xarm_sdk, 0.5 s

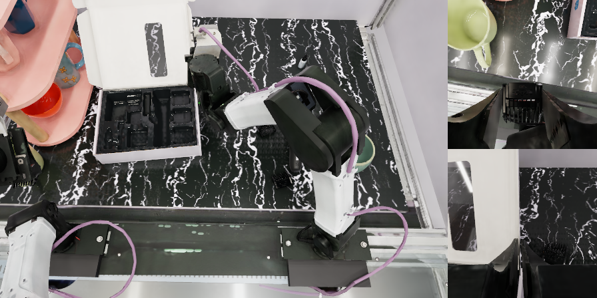R 446 16 138, 95 27 -15, 25 -96 -14, 2. L 117 352 167, 56 11 -82, 19 -98 0, 45. Camera -103 -67 724, 45 0 -90, 2 -100 1
right.set_servo_cartesian([446.1, 16.4, 137.8, -136.5, -77.9, -28.4])
right.set_gripper_position(20)
left.set_servo_cartesian([117.2, 351.8, 166.8, -179.9, -34.7, 10.7])
left.set_gripper_position(448)

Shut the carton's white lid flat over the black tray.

right.set_servo_cartesian([427.6, 16.5, 142.4, -43.9, -81.3, -119.9])
right.set_gripper_position(0)
left.set_servo_cartesian([117.2, 351.5, 166.6, -179.9, -34.7, 10.7])
left.set_gripper_position(0)
